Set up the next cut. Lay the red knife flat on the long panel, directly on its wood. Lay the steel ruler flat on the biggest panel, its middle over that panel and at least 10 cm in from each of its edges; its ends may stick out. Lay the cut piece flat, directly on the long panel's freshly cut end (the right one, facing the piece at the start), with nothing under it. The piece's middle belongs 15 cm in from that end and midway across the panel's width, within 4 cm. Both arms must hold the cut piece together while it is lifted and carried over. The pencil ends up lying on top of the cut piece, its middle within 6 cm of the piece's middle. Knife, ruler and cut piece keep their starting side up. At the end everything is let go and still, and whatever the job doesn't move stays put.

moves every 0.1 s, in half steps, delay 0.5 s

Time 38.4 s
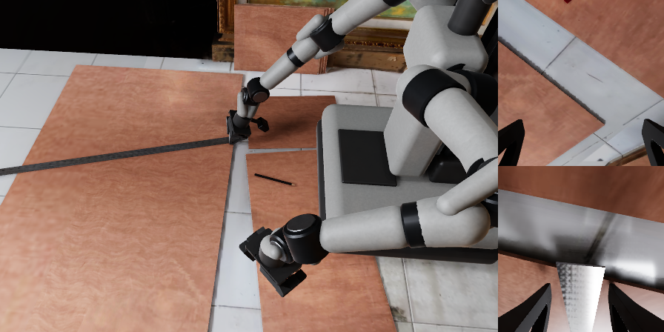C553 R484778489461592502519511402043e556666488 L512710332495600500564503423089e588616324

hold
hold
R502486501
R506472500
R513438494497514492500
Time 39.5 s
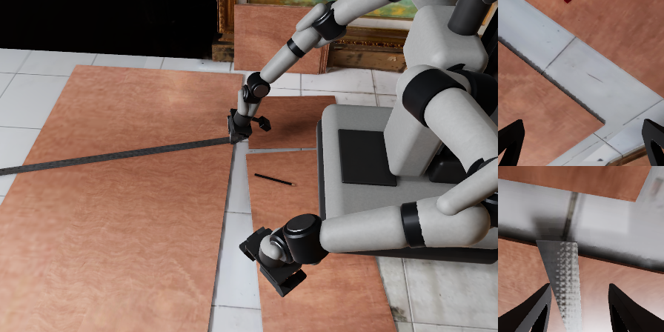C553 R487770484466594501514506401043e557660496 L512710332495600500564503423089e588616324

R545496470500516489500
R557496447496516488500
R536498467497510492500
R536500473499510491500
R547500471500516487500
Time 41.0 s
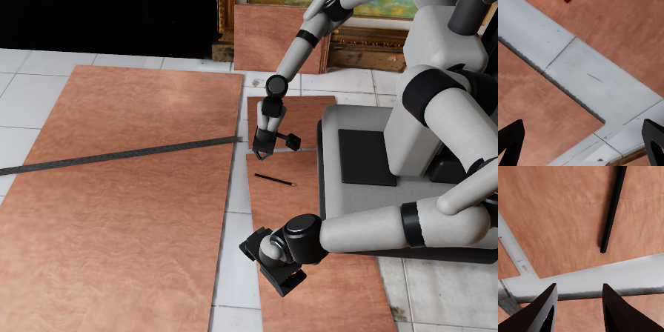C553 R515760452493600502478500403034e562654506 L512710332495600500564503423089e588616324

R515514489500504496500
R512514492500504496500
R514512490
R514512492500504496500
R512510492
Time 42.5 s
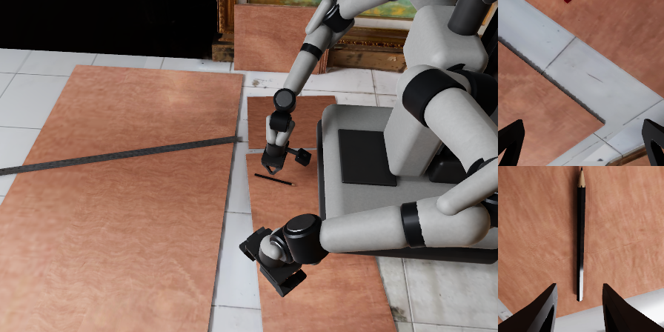C553 R522766445499600500470500405034e563661504 L512710332495600500564503423089e588616324

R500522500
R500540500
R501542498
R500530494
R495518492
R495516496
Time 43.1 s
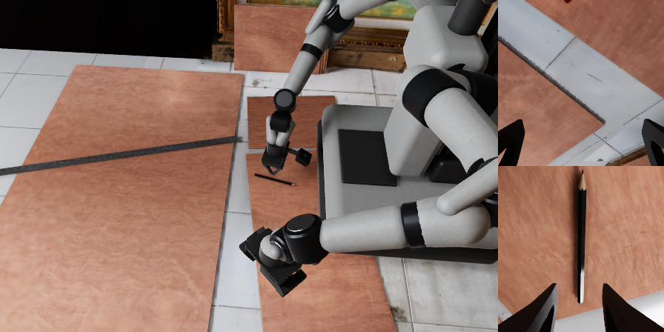C553 R522767446500600501469501405034e563662503 L512710332495600500564503423089e588616324

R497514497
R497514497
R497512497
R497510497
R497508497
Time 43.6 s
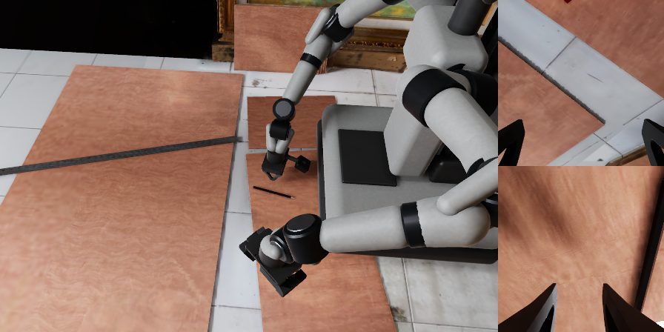C553 R523775446500600501469501405034e563666500 L512710332495600500564503423089e588616324

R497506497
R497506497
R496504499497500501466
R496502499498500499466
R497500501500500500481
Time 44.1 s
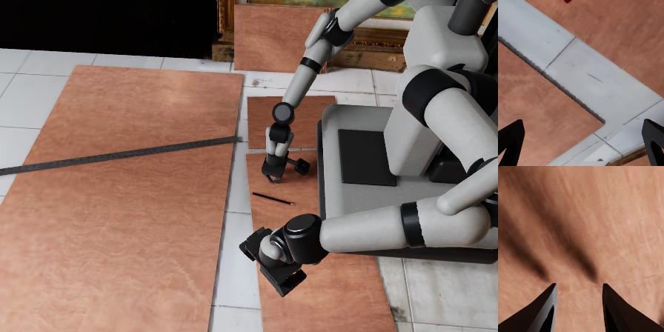C553 R523779446500600501469501405034e563669498 L512710332495600500564503423089e588616324

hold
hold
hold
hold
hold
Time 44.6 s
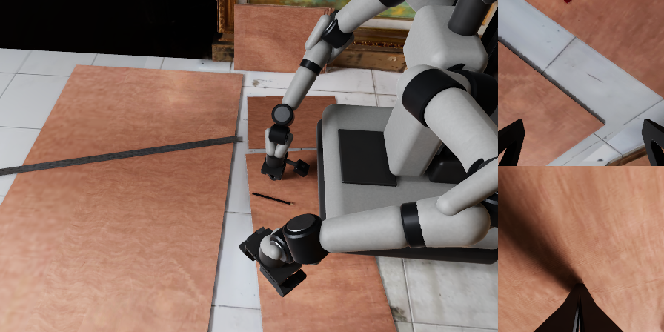C553 R522780446500600501469501405000e563669498 L512710332495600500564503423089e588616324

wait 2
R500486500500498500534
R500472500500498500534
R495448485500500500526
R492434476502500501507
R489452455
R487478448
R493496450
R498496461
R495502473
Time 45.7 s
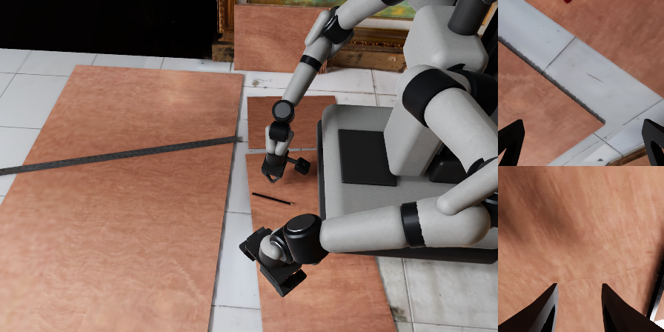C553 R522771441500600500470500405033e563667498 L512710332495600500564503423089e588616324

R493510480
R494512481500500500500
R494508481
R491504484
R492504486
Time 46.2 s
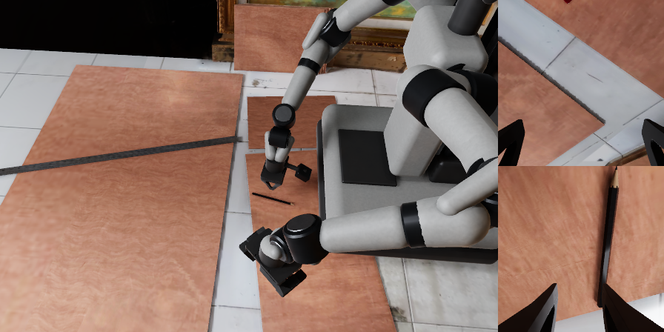C553 R521768432499600500471500404033e561667495 L512710332495600500564503423089e588616324

R497506486
R497506486
R496504488
R495500492
R495498496
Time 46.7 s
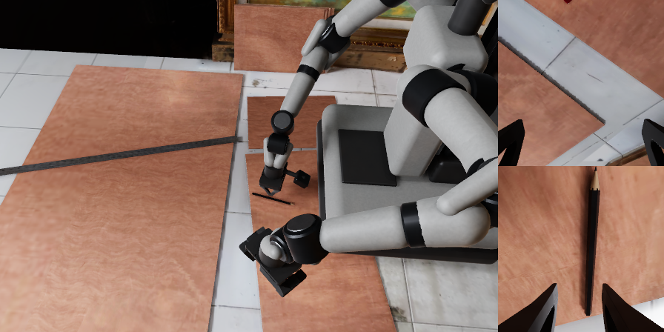C553 R520771428500600500470500404033e560669491 L512710332495600500564503423089e588616324

R494498498
R496498500
R496498500
hold
hold
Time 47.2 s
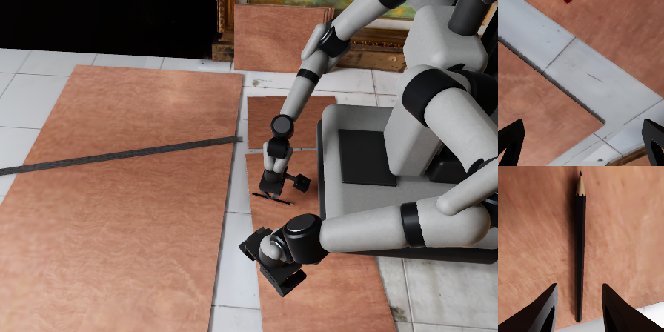C553 R520772425500600500471500404033e560671489 L512710332495600500564503423089e588616324

R500508500500502500500
R500518500500506500500
R502522501
R503520499
R499516497
R499514497
R503514497
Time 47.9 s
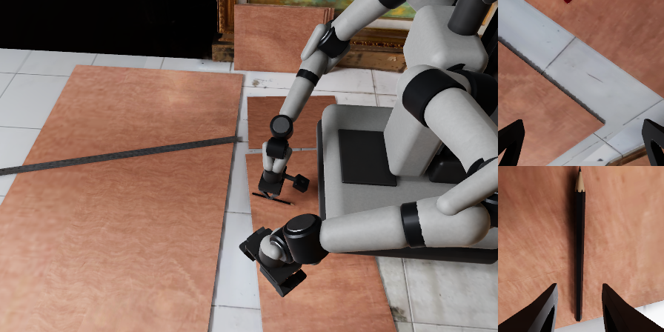C553 R519774426500600501469501405033e560671488 L512710332495600500564503423089e588616324

R503510497
R501508496
R499508497
R501506498500500500467
R503504499500500500467
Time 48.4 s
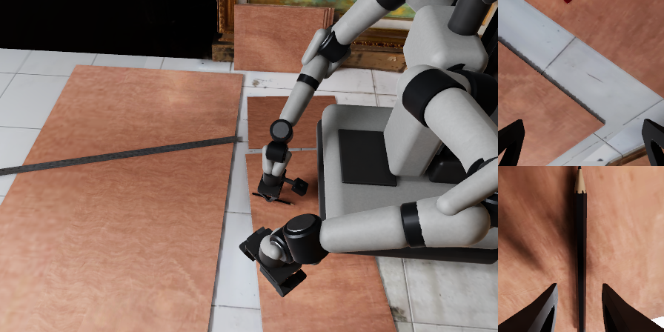C553 R520778426499600501468501405033e560673486 L512710332495600500564503423089e588616324

R501500496500500500481
R501500498500500500494
R501502498500500500494
R500502500500500500494
R502500501
